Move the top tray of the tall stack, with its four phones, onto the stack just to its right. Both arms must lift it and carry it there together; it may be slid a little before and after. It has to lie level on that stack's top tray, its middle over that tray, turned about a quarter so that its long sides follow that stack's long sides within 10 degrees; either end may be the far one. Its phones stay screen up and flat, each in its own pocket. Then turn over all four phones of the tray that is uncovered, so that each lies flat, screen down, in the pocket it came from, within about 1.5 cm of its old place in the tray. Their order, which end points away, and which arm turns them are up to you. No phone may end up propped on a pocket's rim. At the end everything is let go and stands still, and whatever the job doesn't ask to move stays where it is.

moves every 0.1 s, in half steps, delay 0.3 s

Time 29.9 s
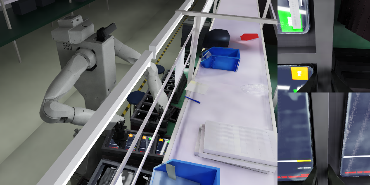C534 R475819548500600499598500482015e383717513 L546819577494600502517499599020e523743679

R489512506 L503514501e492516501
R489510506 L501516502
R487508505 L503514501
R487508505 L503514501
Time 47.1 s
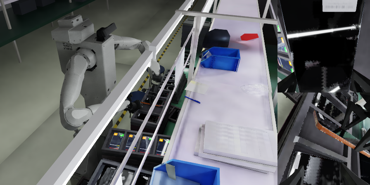C534 R508793627548558566579438496055e408733516 L530796642480582446526558577078e515738776

R506494506507480472508 L497478492466500512490
R509494507507480472506 L500480494466500512490
R507492508507480472509 L498480494468500511490
R507492513509480471506 L497480492468498511490
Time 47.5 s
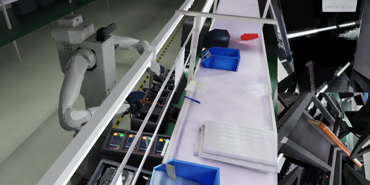C534 R511789627551542575562421502064e406735517 L529793640475564428521577561078e510739781

R508492512508480469508 L497478491466500512490
R510494509506480470506 L497478491464500513490
R510494511507480472509 L497480491466500512490
R510492511507480472506 L496478489467500514490
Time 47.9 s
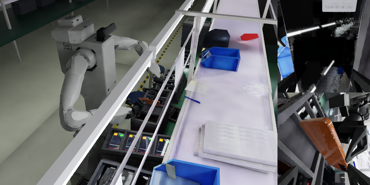C534 R514786627549525583540408504074e407736518 L529789638470543415514590540078e506742783

R512494511506480470508 L493476486467502514490
R512494511506482470506e522534520 L495474485466502512490
R508498512505486479505e517530517 L496480489474500509490
R500504513505490490500 L497486491481500507490
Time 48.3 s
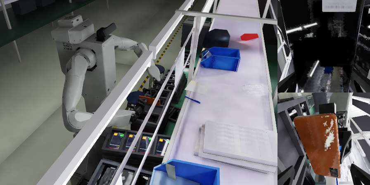C534 R517782628542510590515401503084e411740519 L528785637468519407506598518078e503746783

R495510517501494497500 L500488494491500503490
R498508520 L502488495e511488496
R500506523 L503486497e516482498
R498506520 L509480495
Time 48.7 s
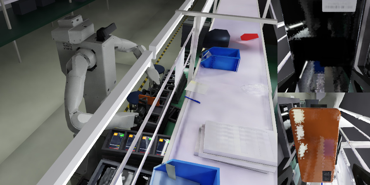C534 R520780628535501594499400501088e414744522 L527783635467503406500600503078e502750781

R496508514 L514478497
R495508510 L506486500
R496508508
R496506506
